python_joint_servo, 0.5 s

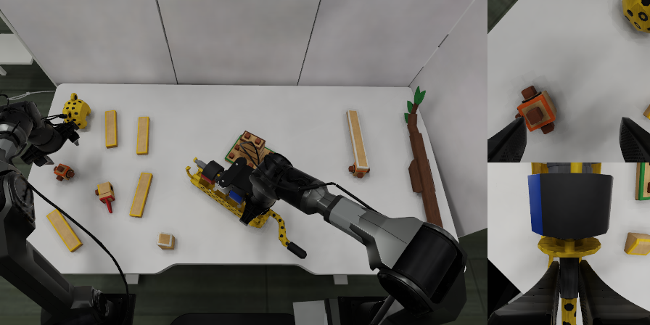R joints 48 104 -73 -3 60 -5, 246 -45 130, 8 5 -100, 82 -57 4, 14. L joints 22 113 -81 3 50 -26, 393 478 92, 16 13 -98, 72 -69 3, 70. Camera 4 -2 856, 43 -1 -90, 2 -100 2
right.servo_j([0.835, 1.808, -1.269, -0.055, 1.053, -0.089])
right.gripper.move(0.014)
left.servo_j([0.382, 1.975, -1.419, 0.060, 0.864, -0.454])
left.gripper.move(0.070)

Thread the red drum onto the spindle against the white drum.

right.gripper.move(0.000)
left.servo_j([0.462, 2.037, -1.486, 0.036, 1.007, -0.654])
left.gripper.move(0.071)
